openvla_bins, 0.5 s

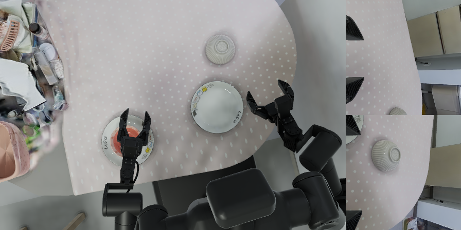R 322 -113 1360, -27 -74 61, 93 -36 -2, 108. L -129 -9 1367, 10 -88 46, 99 15 7, 61. Camera 1540, 0 -4 -100

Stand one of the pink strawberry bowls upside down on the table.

128 128 128 128 128 128 255 116 140 127 83 101 182 62
